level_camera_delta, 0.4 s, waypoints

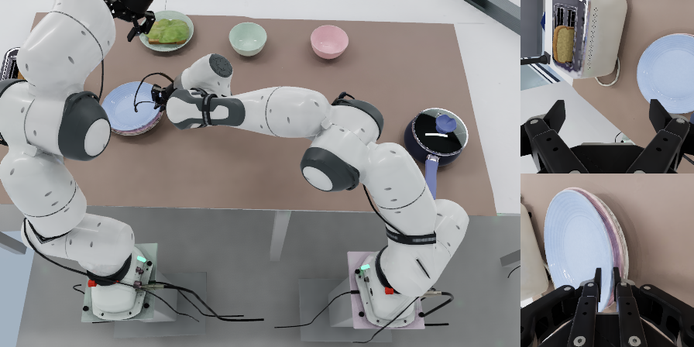R -305 1058 731, -64 76 15, 74 65 -16, 16. L -380 801 782, -64 75 -19, 71 67 23, 87. Camera 1130, 1 90 43, 100 -1 0

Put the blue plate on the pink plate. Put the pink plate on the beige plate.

R500500500499500499512 L500500500500500500501
